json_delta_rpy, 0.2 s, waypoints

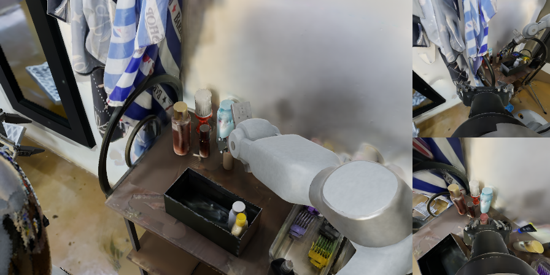R 632 129 107, 46 45 -77, 71 -70 1, 30. L 300 458 233, 75 -31 -59, -39 -92 -3, 102. Camera 17 -229 947, 54 38 -75, 58 -82 0

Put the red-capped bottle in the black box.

{"right": {"position": {"x": -1.9, "y": -3.4, "z": 9.3}, "rotation": {"roll": 0.5, "pitch": 0.6, "yaw": -0.6}, "grip": 0.16}}
